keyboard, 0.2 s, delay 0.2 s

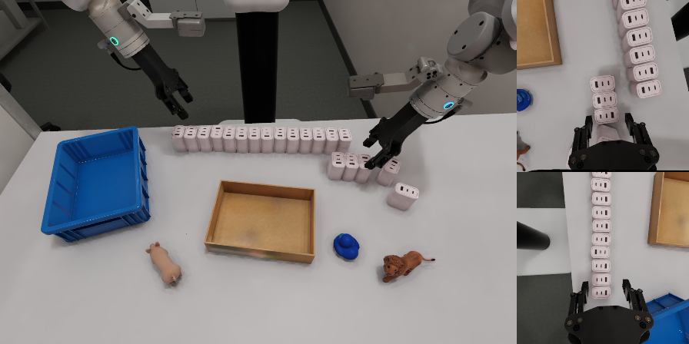R -167 378 479, 43 90 -7, 1 -9 -100, 57. L 230 433 381, -33 94 7, 18 -1 98, 55. Camera 510, -1 79 61, 100 2 0

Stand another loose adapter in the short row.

L> d23 f13 s4 e10
